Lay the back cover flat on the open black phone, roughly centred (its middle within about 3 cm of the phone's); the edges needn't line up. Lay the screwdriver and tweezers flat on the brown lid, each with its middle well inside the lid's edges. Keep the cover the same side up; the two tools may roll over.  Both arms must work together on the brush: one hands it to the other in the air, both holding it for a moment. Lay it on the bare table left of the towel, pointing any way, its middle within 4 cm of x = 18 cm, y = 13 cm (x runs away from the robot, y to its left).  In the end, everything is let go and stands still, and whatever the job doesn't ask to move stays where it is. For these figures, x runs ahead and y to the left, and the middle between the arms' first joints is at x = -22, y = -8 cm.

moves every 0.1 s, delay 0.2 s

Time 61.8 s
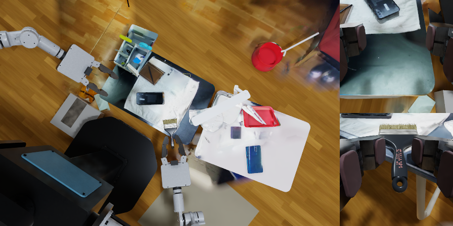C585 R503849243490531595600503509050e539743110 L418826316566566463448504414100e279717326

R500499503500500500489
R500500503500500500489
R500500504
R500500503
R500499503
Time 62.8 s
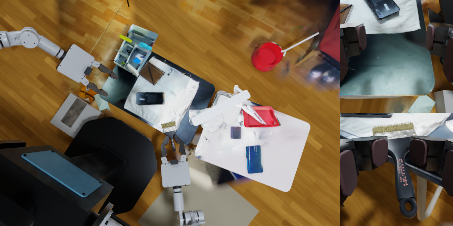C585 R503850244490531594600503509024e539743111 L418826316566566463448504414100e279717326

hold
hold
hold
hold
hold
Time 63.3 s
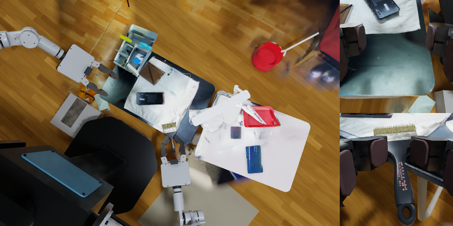C585 R503850244490531594600503509025e539743111 L418826316566566463448504414100e279717326

hold
hold
hold
hold
hold
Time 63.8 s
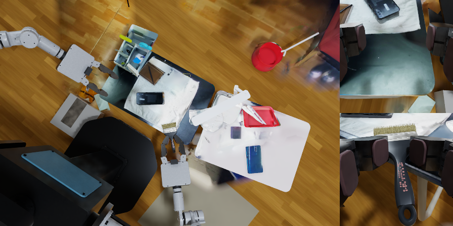C585 R503850244490531594600503509025e539743111 L418826316566566463448504414101e279717326

hold
hold
hold
hold
hold
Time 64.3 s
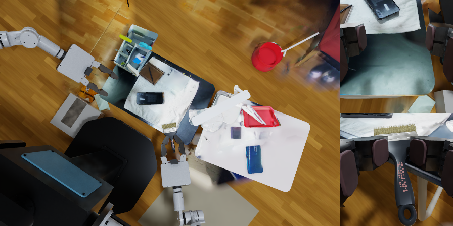C585 R503850244490531594600503509025e539743111 L418826316566566463448504414100e279717326

hold
hold
hold
hold
hold
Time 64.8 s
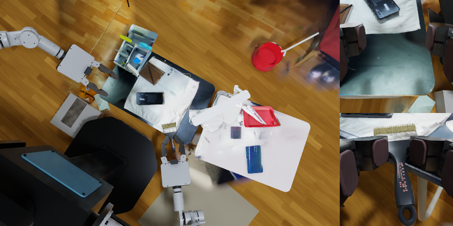C585 R503850244490531594600503509025e539743111 L418826316566566463448504414100e279717326

hold
hold
hold
hold
hold
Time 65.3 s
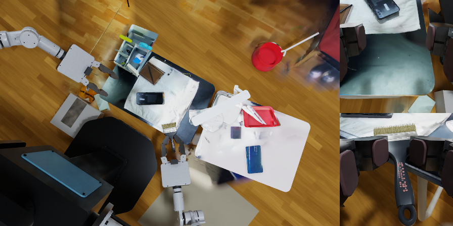C585 R503850244490531594600503509025e539743111 L418826316566566463448504414101e279717326

hold
hold
hold
hold
hold
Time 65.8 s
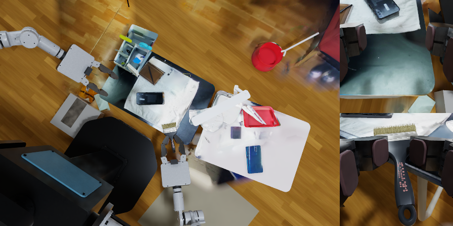C585 R503850244490531594600503509025e539743111 L418826316566566463448504414100e279717326

hold
hold
hold
hold
hold
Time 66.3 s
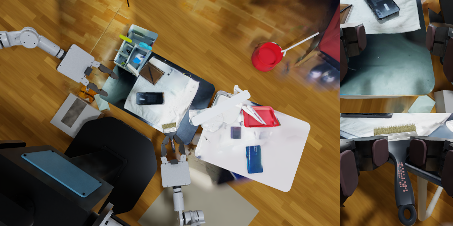C585 R503850244490531594600503509025e539743111 L418826316566566463448504414100e279717326

hold
hold
hold
hold
hold
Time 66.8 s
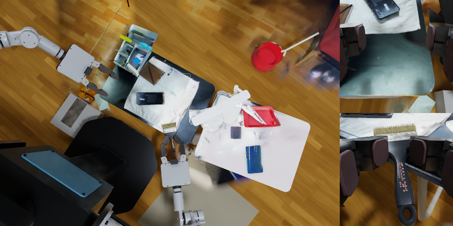C585 R503850244490531594600503509025e539743111 L418826316566566463448504414100e279717326

hold
hold
hold
hold
hold
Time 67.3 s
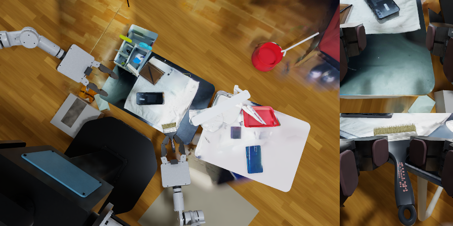C585 R503850244490531594600503509025e539743111 L418826316566566463448504414101e279717326

hold
hold
hold
hold
hold
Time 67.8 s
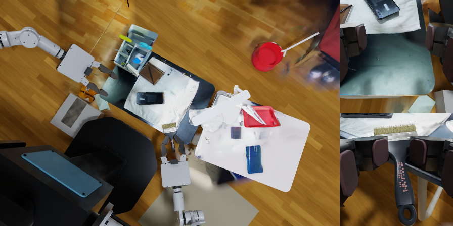C585 R503850244490531594600503509025e539743111 L418826316566566463448504414100e279717326

hold
hold
hold
hold
hold
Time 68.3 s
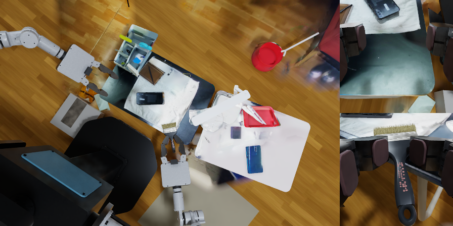C585 R503850244490531594600503509025e539743111 L418826316566566463448504414100e279717326

hold
hold
hold
hold
hold
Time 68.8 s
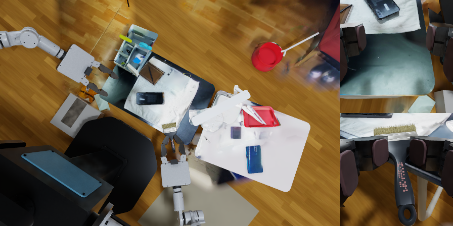C585 R503850244490531594600503509025e539743111 L418826316566566463448504414101e279717326

hold
hold
hold
hold
hold
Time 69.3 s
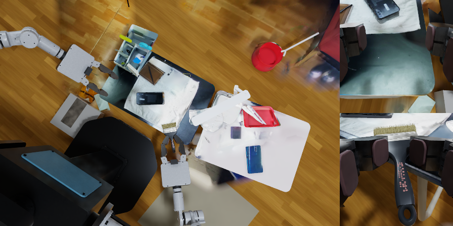C585 R503850244490531594600503509025e539743111 L418826316566566463448504414100e279717326

hold
hold
hold
R500497500
R500493500
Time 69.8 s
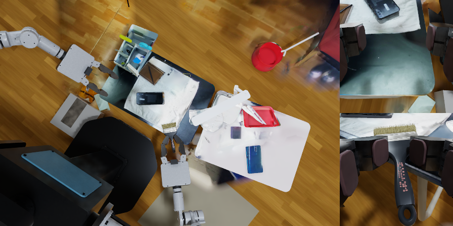C585 R503850244490531594600503509025e540743110 L418826316566566463448504414100e279717326

R499487503
R500483504
R500484506
R500488508
R500494505
